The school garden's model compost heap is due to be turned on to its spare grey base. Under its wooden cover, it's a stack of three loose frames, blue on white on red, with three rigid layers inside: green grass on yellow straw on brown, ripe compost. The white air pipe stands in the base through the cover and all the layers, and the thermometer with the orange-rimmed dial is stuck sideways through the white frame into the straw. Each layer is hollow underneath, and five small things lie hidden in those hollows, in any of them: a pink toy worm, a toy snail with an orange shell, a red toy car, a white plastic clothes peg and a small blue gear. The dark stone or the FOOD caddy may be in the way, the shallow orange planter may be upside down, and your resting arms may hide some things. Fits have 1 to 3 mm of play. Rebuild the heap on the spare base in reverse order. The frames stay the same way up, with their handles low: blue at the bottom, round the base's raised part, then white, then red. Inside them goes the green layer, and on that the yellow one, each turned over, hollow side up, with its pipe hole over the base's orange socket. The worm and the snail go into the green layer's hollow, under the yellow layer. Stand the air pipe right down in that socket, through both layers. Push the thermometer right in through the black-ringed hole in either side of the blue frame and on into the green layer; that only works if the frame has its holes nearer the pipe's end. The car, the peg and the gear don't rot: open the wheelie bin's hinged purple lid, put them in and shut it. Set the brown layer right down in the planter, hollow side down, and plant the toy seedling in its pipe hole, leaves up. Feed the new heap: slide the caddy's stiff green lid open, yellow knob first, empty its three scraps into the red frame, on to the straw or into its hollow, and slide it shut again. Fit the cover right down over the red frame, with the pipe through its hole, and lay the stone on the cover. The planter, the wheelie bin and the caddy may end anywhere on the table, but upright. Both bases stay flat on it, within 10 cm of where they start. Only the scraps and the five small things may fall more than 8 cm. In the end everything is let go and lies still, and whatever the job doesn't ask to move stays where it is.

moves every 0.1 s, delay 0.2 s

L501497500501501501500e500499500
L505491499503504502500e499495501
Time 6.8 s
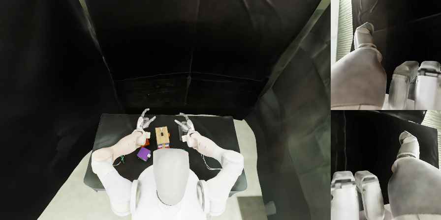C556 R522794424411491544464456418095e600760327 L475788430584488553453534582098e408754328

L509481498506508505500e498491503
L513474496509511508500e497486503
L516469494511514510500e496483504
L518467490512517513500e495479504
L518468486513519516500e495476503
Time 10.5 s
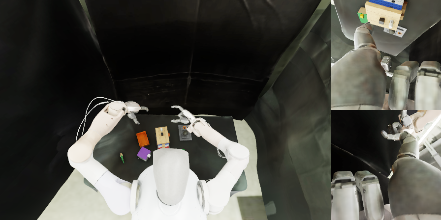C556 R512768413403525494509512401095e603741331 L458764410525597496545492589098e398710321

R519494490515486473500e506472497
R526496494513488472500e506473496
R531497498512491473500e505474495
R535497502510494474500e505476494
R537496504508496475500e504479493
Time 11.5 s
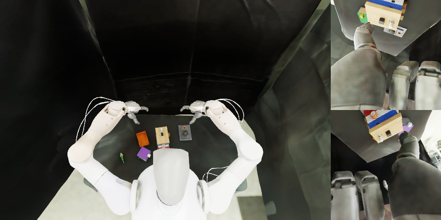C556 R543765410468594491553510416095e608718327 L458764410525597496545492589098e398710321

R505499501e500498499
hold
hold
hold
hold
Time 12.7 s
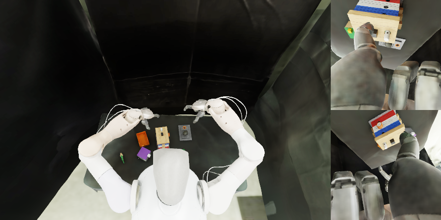C556 R546764410473596492553508416095e608716326 L482791410507599509554489584098e404722331

L517509496e505510504
L503501500
hold
hold
hold
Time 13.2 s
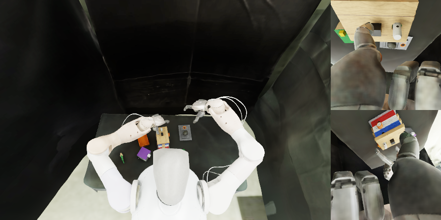C556 R546764410473596492553508416095e608716326 L493797407507599514556484581098e409731335

hold
L500501500500500500460
L500503499500500500460
L500503499500500500473
L500503500500500500487
L500504500500500500495
L500504499
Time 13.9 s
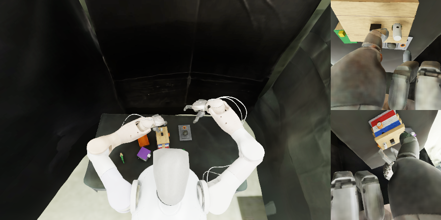C556 R546764410473596492553508416095e608716326 L493798407507599515556484581042e409731335

L500505499
L500505500
L500505500
L500505500
L500505500
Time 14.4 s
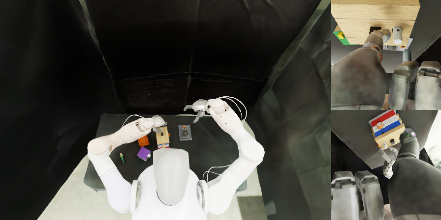C556 R546764410473596492553508416095e608716326 L493801407507599514556484581042e409732335

L500504500
L500504500
L499504500
L499505500
L500505500
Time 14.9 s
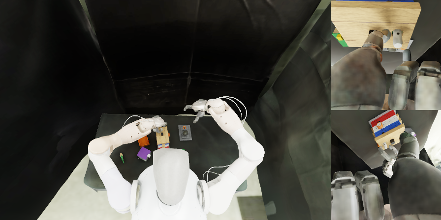C556 R546764410473596492553508416095e608716326 L493803407507599515556484581042e410733335

L500504499
L500504499
L500504500
L500502500500500500460
L500501500500500500460
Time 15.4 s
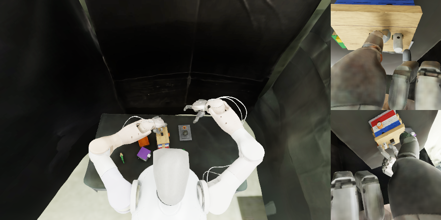C556 R546764410473596492553508416095e608716326 L493805407507599514556484581042e410734335

L500501500500500500490
L500500499500500500490
L500500499500500500490
hold
hold
hold
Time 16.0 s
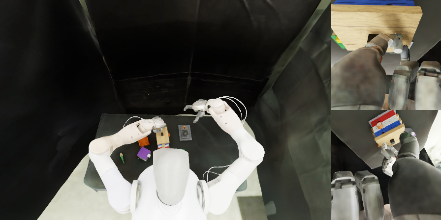C556 R546764410473596492553508416095e608716326 L493805407507599515556484581013e410733335

hold
L500498500
L500496500
L500494500
L500492500
L500489501
L500486501
L500480500
L500475500
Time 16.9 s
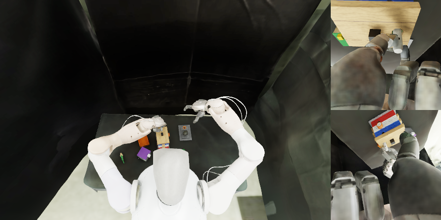C556 R546764410473596492553508416095e608716326 L493800407507599515556484581013e409731335

L500470501
L500468501
L500467501
L500466501
L500466501
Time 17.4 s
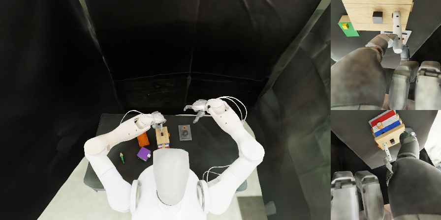C556 R546764410473596492553508416095e608716326 L493785407507599514556484581013e407725334

L501466500
L501467500
L500466501
L500472505
L500476509
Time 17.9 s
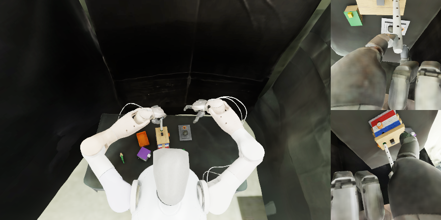C556 R546764410473596492553508416095e608716326 L493767407507599514556484581013e408719333

L501474520
L501470531
L502469533
L501469534
L501482519
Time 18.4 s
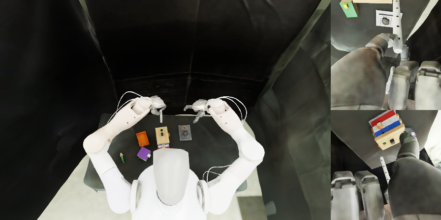C556 R546764410473596492553508416095e608716326 L493752420507599514556484582013e413714336

L502496504
hold
hold
L500511505e503505503
L501541519500499499490e510520510
L501577529e519537517
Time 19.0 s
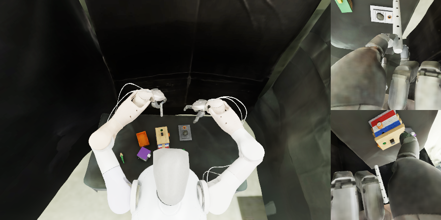C556 R546764410473596492553508416095e608716326 L494749425507599515556484581013e421715340

L501603527e526549517
L501608516e527552512
L501596505499501501490e524546507
L501562498e516530503
L502523498e507512501
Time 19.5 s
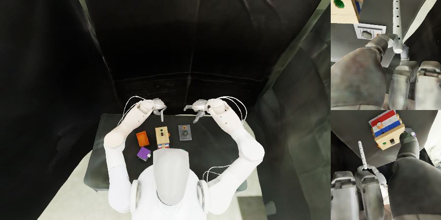C556 R546764410473596492553508416095e608716326 L493798437507599515555484582013e430733346

L501504500
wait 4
L500501500
L500503500
L500504500
L501504500
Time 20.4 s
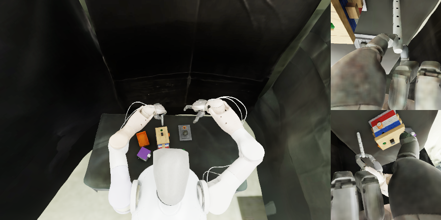C556 R546764410473596492553508416095e608716326 L494804436507599514555484582013e434739346

L501504500
L500504500
L500502500
L500500500
hold
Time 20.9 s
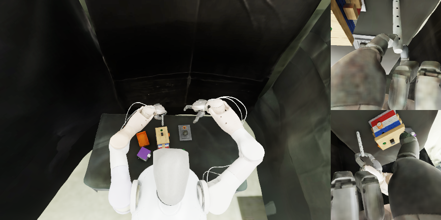C556 R546764410473596492553508416095e608716326 L494806436508599515555483582013e434739346

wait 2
L500500500500500500514
L499499500500500500508
L498498500500500500513
L498497500500500500508
L498497501500500500512
L498497501500500500510
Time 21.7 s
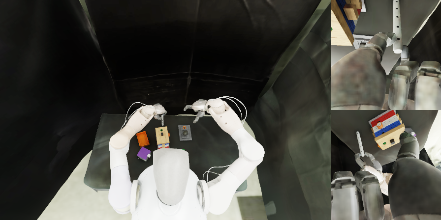C556 R546764410473596492553508416095e608716326 L494805436507599515555484582022e434739346

L499495501500500500505
L500494500
L500491500
L500488501
L500483501
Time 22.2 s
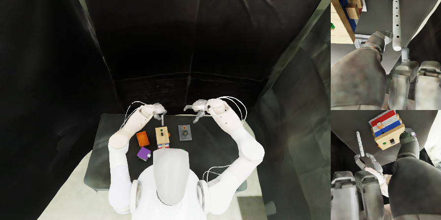C556 R546764410473596492553508416095e608716326 L493803436507599514556484581031e433737346

L500480501
L499476502
L500472501
L500483501
L500495501
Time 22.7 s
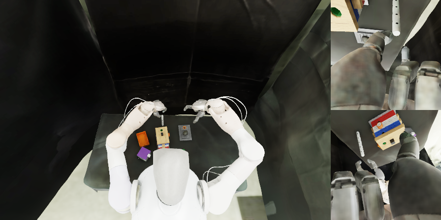C556 R546764410473596492553508416095e608716326 L493791437507599514556484582031e431733346

hold
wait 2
R497503500502499498500e499500501
R489511502506495494500e494499505
R478521503510489489500e487498512
R468529502514484485500e480499516
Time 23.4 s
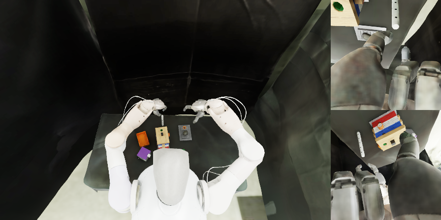C556 R544766411478597495556509418095e606716328 L493790437507599515556484582031e431732346

R459534500518479484500e476499519
R451536496520473484500e471499520
R445536489520469485500e468501520
R442534481519466488500e467502518
R442533474517465490500e467502516
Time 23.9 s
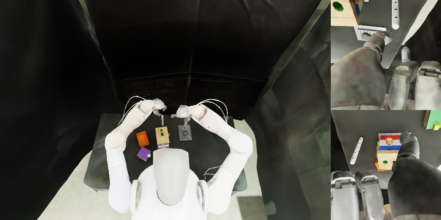C556 R522785411504597525588509454095e594715337 L493790437507599515556484582031e431732346

R447529470514467492500e470503513
R456525468511471494500e474503510
R468519472508478496500e481502507
R481511483504487498500e489502504
R493504494501495500500e495501501
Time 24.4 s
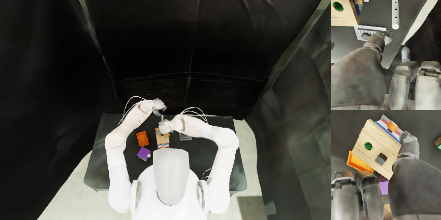C556 R497799399496587549600499510095e581716344 L493790437507599515556484582031e431732346

hold
hold
hold
hold
R500502500500500500460
R499503500500500500460
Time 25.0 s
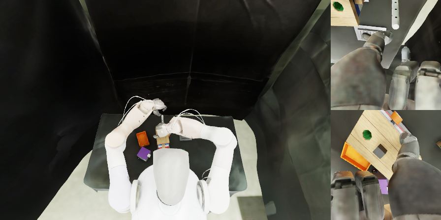C556 R495800397494587549599499514095e578716345 L493790437507599515556484582031e431732346

R499503499500500500474e490489500
R499503499500500500489e488485500
R498502500
R499503499
R500504500
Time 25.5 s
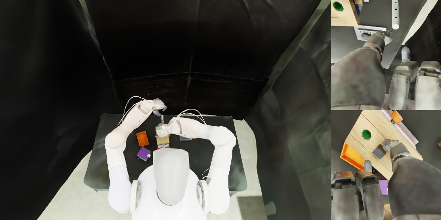C556 R495801397494587549599499514041e575713345 L493790437507599515556484582031e431732346

R500505500e491492500
R500505500e489490499
R499502500
R500503500
R500503500
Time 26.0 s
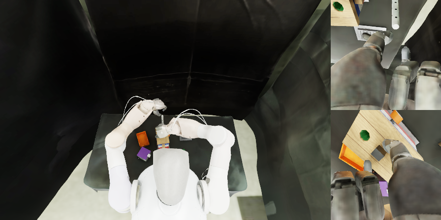C556 R495803397494587549599499514041e572711345 L493790437507599515556484582031e431732346

R500504500
R500504500e492495500
R500504499e491494500
R500503500
R500503500500500500460
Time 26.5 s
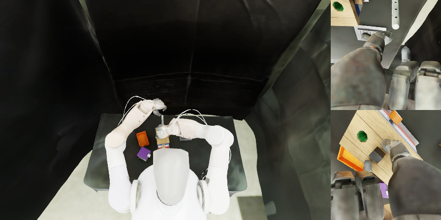C556 R495805397494587549599499514041e570711346 L493790437507599515556484582031e431732346

R500504500500500500460
R500503500500500500490
R501503500500500499490
R502503499500500499490e496497500
R502502499e496497500
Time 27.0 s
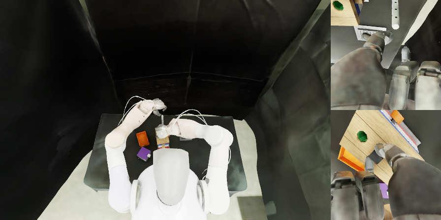C556 R494806397493587550599500514014e569711346 L493790437507599515556484582031e431732346

R500500500
hold
hold
hold
hold
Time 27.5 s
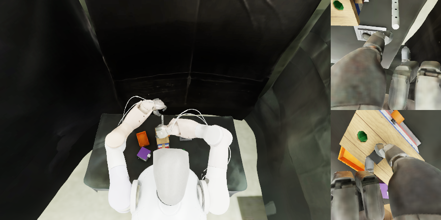C556 R494806397493587550599500514014e568710345 L493790437507599515556484582031e431732346

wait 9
R501499500
R501497500
R500494499
R500493500
R501490500
R501487500
R504483500
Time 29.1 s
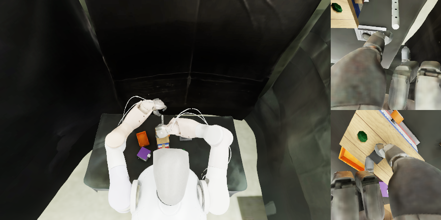C556 R494803397494587549599499514014e570707344 L493790437507599515556484582031e431732346

R508480498
R521474496
R531470494
R534469495
R535470494
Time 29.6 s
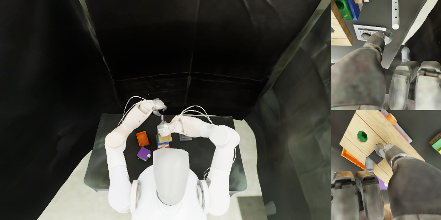C556 R503790395494587549599499514014e576701340 L493790437507599515556484582031e431732346

R520483497
R505495500
hold
hold
hold
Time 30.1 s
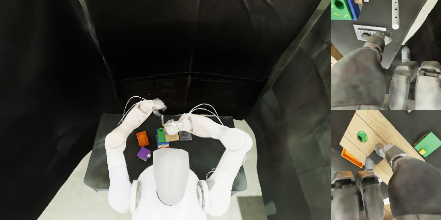C556 R511783393494587549599499514014e587697333 L493790437507599515556484582031e431732346

R501503499499502502490e505504500
R506511499498509505490e515514501
R513523500496517507490e526526501
R522532500494524509490e535536498
R533538499494530509490e542544492
R545542496494534506490e544547483
R556544493495535503490e543546475
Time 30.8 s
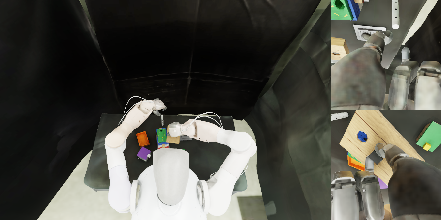C556 R520796392499589545597513478014e600710330 L493790437507599515556484582031e431732346

R563542488496534500490e540542468
R566537483497532497490e534535464
R561529482498527494490e527526466
R549521483498520494490e518517473
R530512488499512496490e510509483
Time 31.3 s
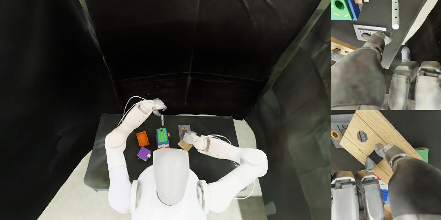C556 R551816383524591532567508426014e617729317 L493790437507599515556484582031e431732346

R511504496500504498490e504503494
hold
hold
hold
hold
